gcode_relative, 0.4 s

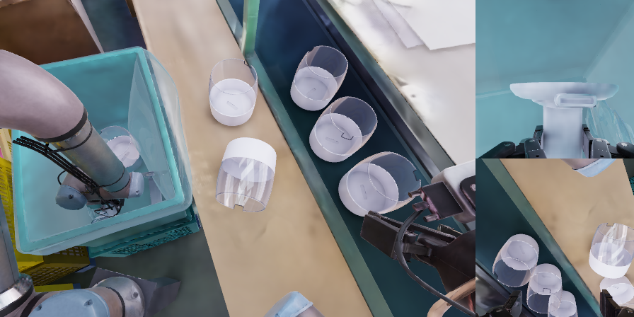R 256 -193 415, 48 -1 -88, -2 100 -2, 88. L 260 498 -254, -35 -5 -94, -35 93 8, 45. Camera 150 31 740, 41 3 -91, 22 -97 6

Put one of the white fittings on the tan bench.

T2 G91 G1 X1.4 Y-1.2 Z87.2 A0.0 B0.0 C0.0 S5.2
